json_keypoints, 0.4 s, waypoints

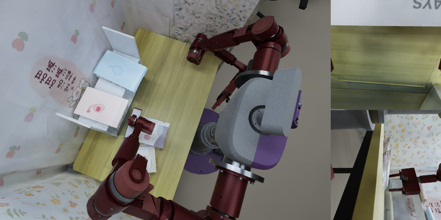R 49 -174 15, 32 95 0, 0 0 100, 92. L 465 130 44, 18 1 -98, -10 100 0, 92. Camera 243 190 1043, 8 -21 -97, -93 -36 0
{"right": {"points": [11.0, -287.8, 14.9, 49.1, -173.7, -40.6, 49.1, -174.3, 71.4]}, "left": {"points": [444.3, 128.2, 162.4, 459.9, 185.4, 44.0, 470.9, 74.0, 44.5]}}

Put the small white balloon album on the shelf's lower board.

{"right": {"points": [11.4, -287.8, 15.3, 49.3, -173.9, -40.6, 49.3, -174.0, 71.4]}, "left": {"points": [444.6, 127.8, 158.1, 459.8, 185.4, 39.8, 471.0, 73.9, 40.0]}}
